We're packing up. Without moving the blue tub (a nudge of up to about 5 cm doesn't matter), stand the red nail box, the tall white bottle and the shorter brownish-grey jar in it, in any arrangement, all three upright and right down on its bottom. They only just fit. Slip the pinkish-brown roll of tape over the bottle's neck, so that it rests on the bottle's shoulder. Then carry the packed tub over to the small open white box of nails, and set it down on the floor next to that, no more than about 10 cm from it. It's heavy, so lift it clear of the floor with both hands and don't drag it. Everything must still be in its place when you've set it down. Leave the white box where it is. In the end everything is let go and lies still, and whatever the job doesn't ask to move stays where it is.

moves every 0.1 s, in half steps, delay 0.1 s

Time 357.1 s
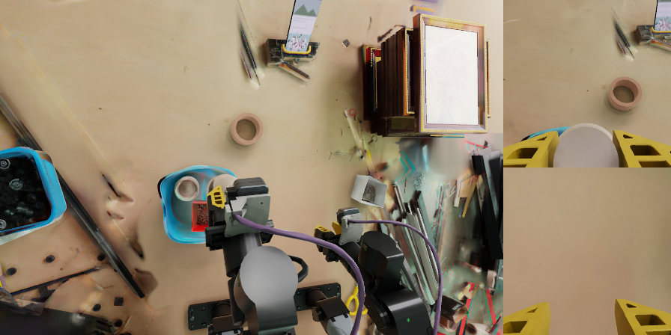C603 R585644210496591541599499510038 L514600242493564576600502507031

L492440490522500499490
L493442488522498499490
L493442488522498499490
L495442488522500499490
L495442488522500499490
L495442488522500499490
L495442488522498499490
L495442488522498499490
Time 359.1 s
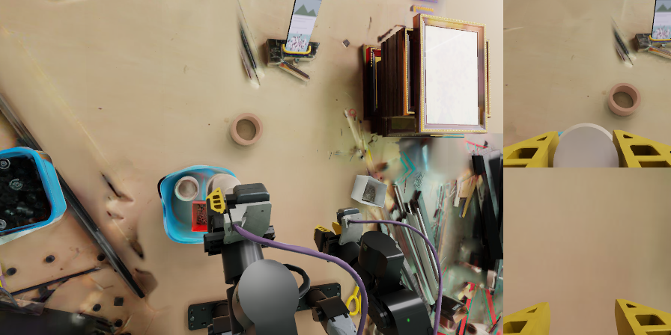C603 R585644210496591541599499510038 L513596241493561579600502507031

L498476496510498498490
L498488500
hold
L498504504
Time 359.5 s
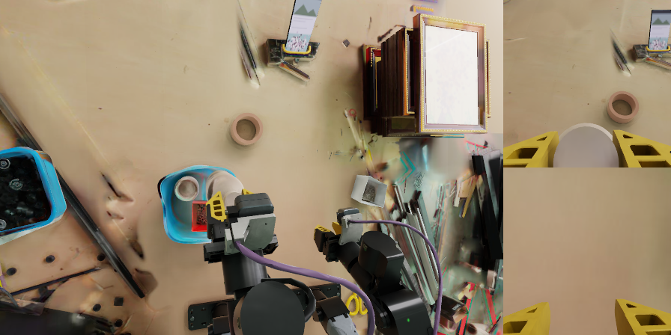C603 R585644210496591541599499510038 L513592240493556582600501508031

L498504504
L498510504
L498516504
L500520504
L500518502
L498512500502500500490
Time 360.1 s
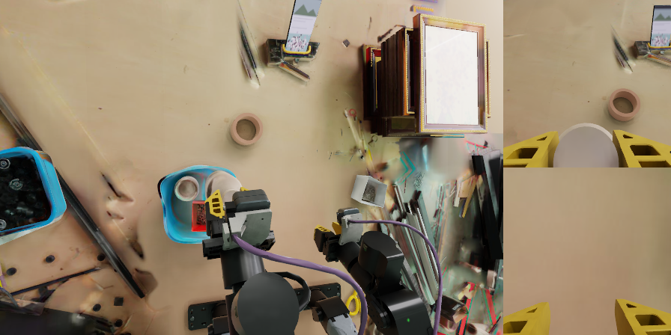C603 R585644210496591541599499510038 L513595240493558581600502508031

L498508500
L498508500
L498508500
L500510502502500502490
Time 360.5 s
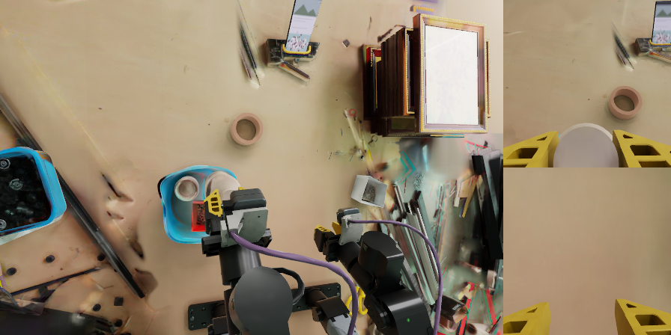C603 R585644210496591541599499510038 L513598240493558581600501508031

L500512502
L500512502
L498512500
L498510500
